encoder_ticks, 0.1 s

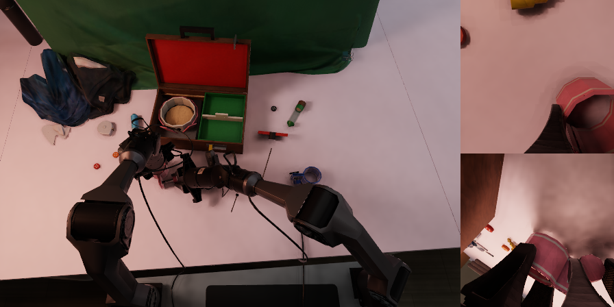R joints 54 135 -97 53 16 72, 328 214 30, 26 68 -68, -84 -19 -51, 22. L joints -5 109 -69 9 50 -53, 367 276 38, 11 10 -99, 66 -75 -1, 54. Camera -2 56 903, 42 -1 -91, -7 -100 -2
2659,3581,948,2653,2230,2865,22,1994,3287,1264,2152,2618,1441,54

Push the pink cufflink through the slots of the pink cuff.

2666,3591,927,2613,2232,2912,12,1994,3287,1264,2152,2618,1441,47
